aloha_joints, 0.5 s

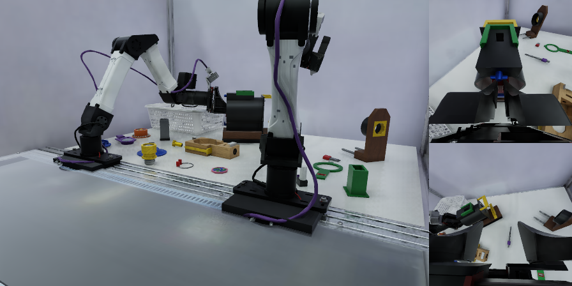R joints 13 66 55 -2 5 17, 390 -216 294, 97 13 -22, 7 -96 -26, 86. L joints -12 120 63 51 50 5, 479 75 126, 47 -88 -7, -88 -47 0, 11. Camera -598 -497 284, 83 50 -23, 51 -86 0
[-0.212, 2.101, 1.101, 0.886, 0.879, 0.088, 0.13, 0.227, 1.156, 0.966, -0.031, 0.089, 0.289, 1.00]

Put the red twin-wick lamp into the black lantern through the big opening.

[-0.223, 2.125, 1.122, 0.906, 0.870, 0.075, 0.00, 0.227, 1.156, 0.966, -0.031, 0.089, 0.289, 1.00]
